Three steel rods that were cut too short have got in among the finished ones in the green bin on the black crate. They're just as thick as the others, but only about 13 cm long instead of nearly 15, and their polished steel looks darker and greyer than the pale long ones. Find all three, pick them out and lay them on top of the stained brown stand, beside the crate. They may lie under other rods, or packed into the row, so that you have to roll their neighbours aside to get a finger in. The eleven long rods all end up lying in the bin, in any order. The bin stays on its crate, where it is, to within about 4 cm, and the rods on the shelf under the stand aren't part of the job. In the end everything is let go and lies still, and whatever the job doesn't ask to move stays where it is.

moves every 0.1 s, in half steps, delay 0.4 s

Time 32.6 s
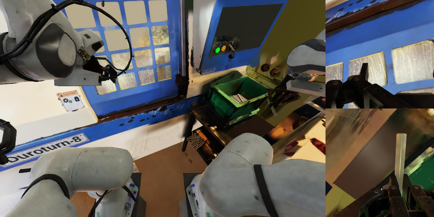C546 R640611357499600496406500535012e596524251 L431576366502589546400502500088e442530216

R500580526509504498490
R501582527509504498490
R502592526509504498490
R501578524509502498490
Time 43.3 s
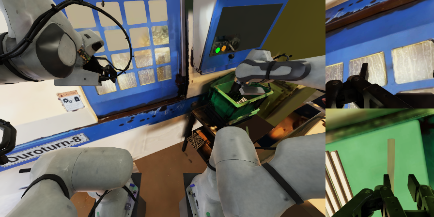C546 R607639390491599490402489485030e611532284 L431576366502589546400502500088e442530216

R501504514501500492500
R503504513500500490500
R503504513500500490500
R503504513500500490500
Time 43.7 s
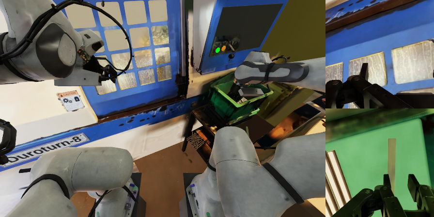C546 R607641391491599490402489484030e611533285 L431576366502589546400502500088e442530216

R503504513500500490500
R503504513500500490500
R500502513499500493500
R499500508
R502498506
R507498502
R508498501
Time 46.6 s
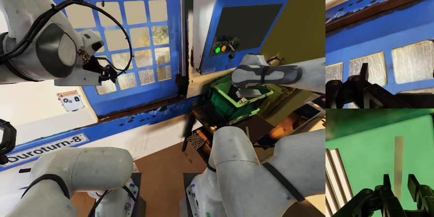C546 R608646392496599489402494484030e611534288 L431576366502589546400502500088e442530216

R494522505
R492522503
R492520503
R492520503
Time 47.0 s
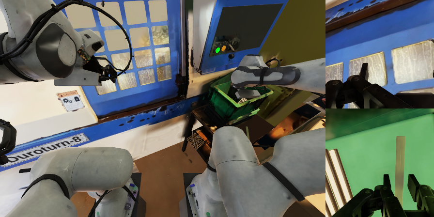C546 R608646392496599489401495484030e611534289 L431576366502589546400502500088e442530216

R492520503504500505470
R492520503504500505470
R492520503504500505471
R488518501502500506486e512514499
R488518501502500506489
R488518501502500506489
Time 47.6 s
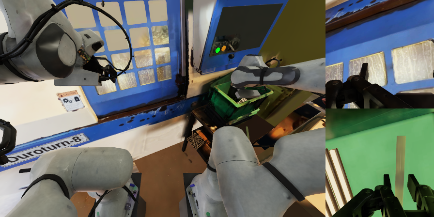C546 R609646392497599489401495484015e611534289 L431576366502589546400502500088e442530216

R488518501502500506489
R488518501502500506490
R488518501502500506490
R488518501502500506490
R488518501502500506490
R488502501502500506490
R488488501502500506490
R494468505502500506490
R502450509502500506490
R513432513502500506490
R523422513501500507490
R516436505499498508490
R508456497499496508490
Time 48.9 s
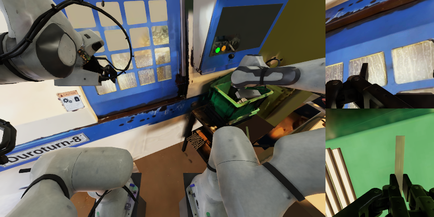C546 R609645393498599490401496484012e611534289 L431576366502589546400502500088e442530216

R497472492499496508490
R491480489499496508490
R489482489499496508490
R490482487499496508490
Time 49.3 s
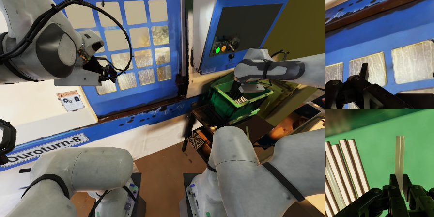C546 R613638396498600491401497486012e611533288 L431576366502589546400502500088e442530216

R490482487499496508490
R490482487499496508490
R489482489499496508490
R489482489499496508490
R493482491499496506490
R493484491499496506490
R493486491499496506490
R493486491499496506490
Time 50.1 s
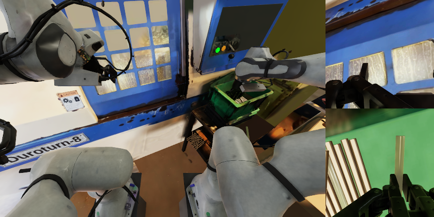C546 R613637396497600491401495486012e611533288 L431576366502589546400502500088e442530216

R494488492498496504490
R494488492498496504490
R495488494
R496490495
R498490494
R498490494
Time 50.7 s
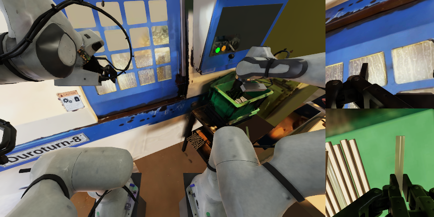C546 R613637395496599491401494485012e611533288 L431576366502589546400502500088e442530216

R498490494
R498492494
R498492494
R499492496
R499494496
R498494497
R498494497
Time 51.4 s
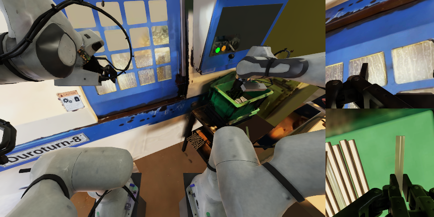C546 R612636395495599490401494485012e611533287 L431576366502589546400502500088e442530216

R498494497
R498496497
R499496496
R500496497
R500496497
R500496497
R500496497
R500496497
R500496497
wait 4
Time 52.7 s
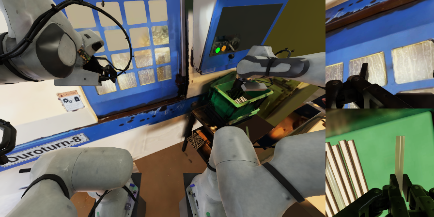C546 R612636395494599490402493484012e611533287 L431576366502589546400502500088e442530216

hold
R502464499
R503426500
R510382503505500496490
R519356505508500491490
R528344503511500489490
R530344502512500486490
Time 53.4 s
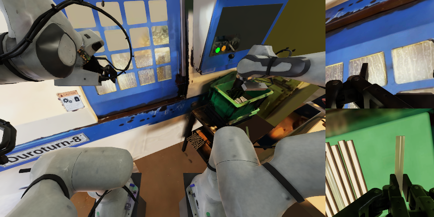C546 R611632395493599490402491484012e610532285 L431576366502589546400502500088e442530216

R530366484507504487490
R531386465506510488490
R532430440500522490490
R531464420497532492490
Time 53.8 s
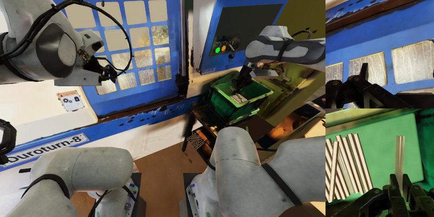C546 R613609396494600497402494483012e606527279 L431576366502589546400502500088e442530216

R527492421494534495490
R519508417493538498490
R515514415493538498490
R514512411493540498490
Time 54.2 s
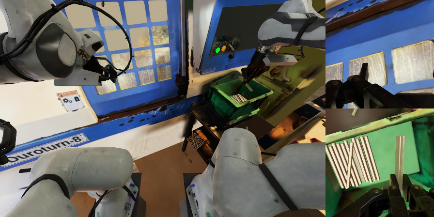C546 R618593387498600499400498491012e601523270 L431576366502589546400502500088e442530216

R508510435496532498490
R505510435499532498490
R506510432499534498490
R506512419497536500490
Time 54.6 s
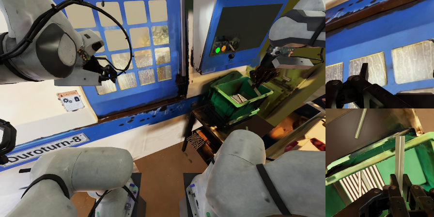C546 R621593374498600495400499507012e597521261 L431576366502589546400502500088e442530216

R503508439501530502490
R501530446502528503490
R499550453505528503490
R497564454504526502490
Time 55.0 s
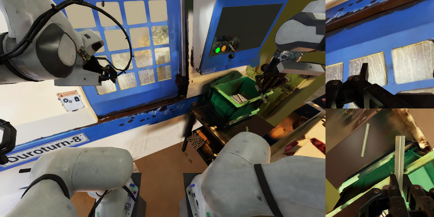C546 R623594364499600491402501519012e593521255 L431576366502589546400502500088e442530216

R498580471506520501490
R500592490507514499490
R502604503509508498490
R500584510509506498490
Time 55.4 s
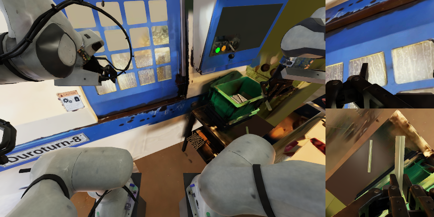C546 R624599354497599488405501531012e591521249 L431576366502589546400502500088e442530216

R499584516509506498490
R499586518508504497490
R502596522508504497490
R499582521508504497490
